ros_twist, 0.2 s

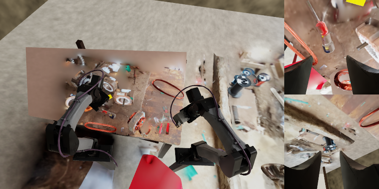R 221 -284 171, 26 0 -97, 81 55 22, 35. L 256 272 151, 32 15 -94, 78 -61 16, 63. Camera -182 15 982, 53 1 -85, 3 -100 1

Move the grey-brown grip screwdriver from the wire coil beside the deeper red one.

right_twist: {linear: {x: 0.031, y: -0.137, z: 0.040}, angular: {x: 0.07, y: 0.01, z: -0.67}}
right_gripper: {position: 0.034}
left_twist: {linear: {x: -0.008, y: -0.029, z: -0.089}, angular: {x: -0.04, y: -0.01, z: 0.34}}
left_gripper: {position: 0.064}
